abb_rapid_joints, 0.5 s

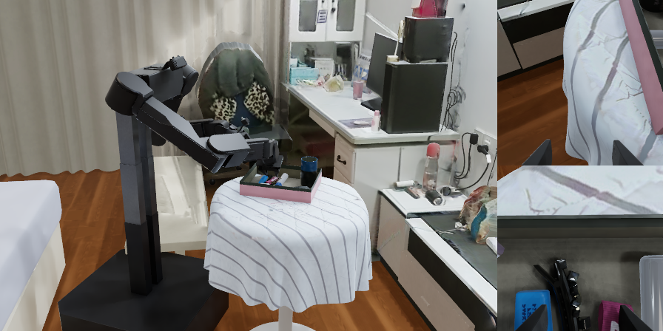R joints -56 -6 80 -57 -51 29 51, 410 214 33, -2 50 -87, 100 4 0, 42. L joints -32 -17 22 126 26 -6 -38, 274 342 93, 87 2 -50, 2 -100 -1, 36. Camera 993 -1662 788, -32 88 -34, 94 34 0
T_ROB_R: MoveAbsJ [-56.2,-6.4,80.5,-56.8,-50.8,29.0,51.3], vmax, fine, tool0;
T_ROB_R: g_MoveTo 41.8;
T_ROB_L: MoveAbsJ [-32.0,-17.1,21.7,125.5,26.3,-5.9,-38.4], vmax, fine, tool0;
T_ROB_L: g_MoveTo 35.6;

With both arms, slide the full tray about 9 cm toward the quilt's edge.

T_ROB_R: MoveAbsJ [-57.0,-5.4,75.9,-67.8,-56.8,11.3,66.4], vmax, fine, tool0;
T_ROB_L: g_MoveTo 35.0;
